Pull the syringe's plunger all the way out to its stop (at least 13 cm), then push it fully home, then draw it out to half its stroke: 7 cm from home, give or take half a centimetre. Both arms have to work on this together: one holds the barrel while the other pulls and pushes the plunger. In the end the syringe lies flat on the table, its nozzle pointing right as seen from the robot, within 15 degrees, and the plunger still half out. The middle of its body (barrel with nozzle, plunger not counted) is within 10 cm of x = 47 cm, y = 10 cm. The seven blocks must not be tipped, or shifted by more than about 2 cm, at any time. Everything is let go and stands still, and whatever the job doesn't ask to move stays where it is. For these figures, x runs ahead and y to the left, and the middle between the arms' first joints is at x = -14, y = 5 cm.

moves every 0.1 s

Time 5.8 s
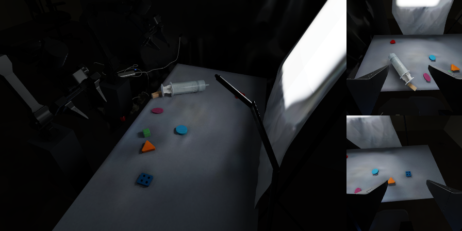C542 R441607375569566470458502409086 L489603493571564470462499408086

L503502500500499502500
L510509500499497506500
L519517500497495511500
L527527500496492516500
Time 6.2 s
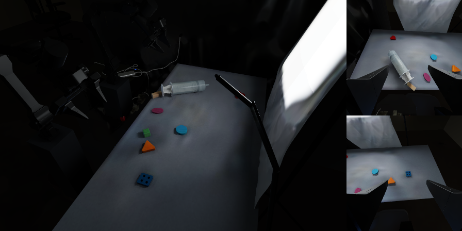C542 R441607375569566470458502409086 L494609493565571472467493406086

L533536502495490521500
L536544504494487524500
L536550507493485525500
L534554509493484525500
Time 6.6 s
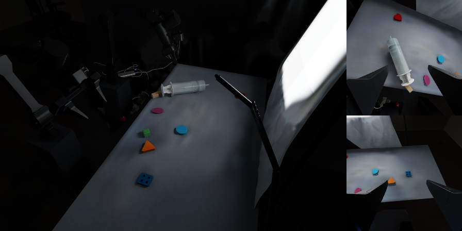C542 R441607375569566470458502409086 L507627494543587476490478403086

L530556511493484525500
L524553512494485523500
L518547511495487519500
L513536509496490514500
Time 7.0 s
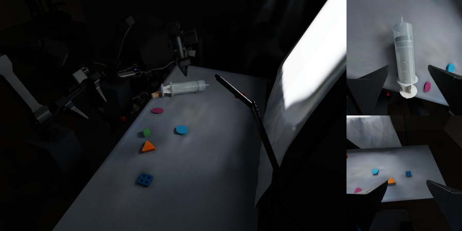C542 R441607375569566470458502409086 L516647499521595476517472406086

L507522506498493509500
L503508503499497503500
hold
hold
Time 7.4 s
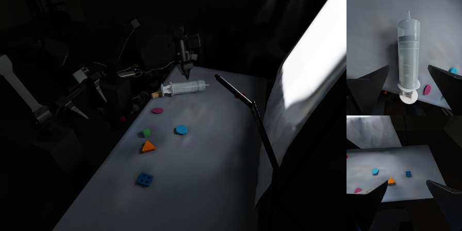C542 R441607375569566470458502409086 L517651500517595476523472407086

hold
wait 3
L502505498501500502500
L503511496503501503500
L504514496504501503500
